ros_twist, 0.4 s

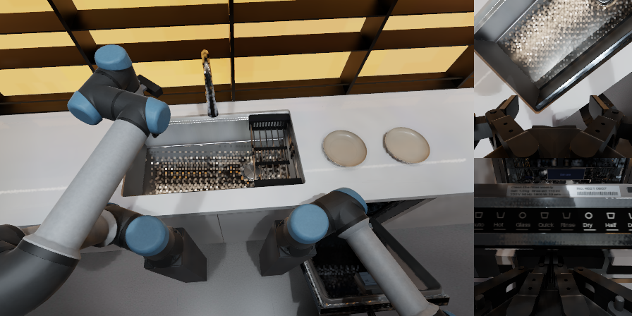R -286 -609 -330, 96 0 -29, 0 -100 0, 1. L 334 256 316, -1 3 -100, -65 -76 -1, 85. Camera -197 -16 1027, 48 -3 -87, -7 -100 0

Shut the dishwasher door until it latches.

right_twist: {linear: {x: 0.036, y: 0.000, z: 0.048}, angular: {x: -0.01, y: 0.01, z: 0.00}}
right_gripper: {position: 0.000}
left_twist: {linear: {x: 0.000, y: 0.000, z: 0.000}, angular: {x: 0.00, y: 0.00, z: 0.00}}
left_gripper: {position: 0.085}
